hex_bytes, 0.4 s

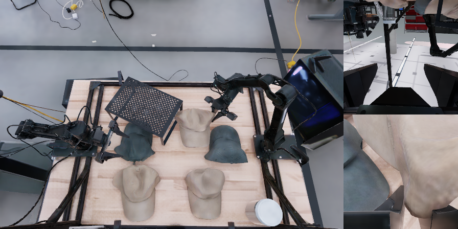R 209 974 433, -50 63 -59, -68 13 72, 9. L -202 839 252, 97 0 -26, 26 0 97, 80. Camera 1029, 0 90 43, 100 0 0

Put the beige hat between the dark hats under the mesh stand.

74F6ED5D272E8CC9AFFFF800800800800800800000
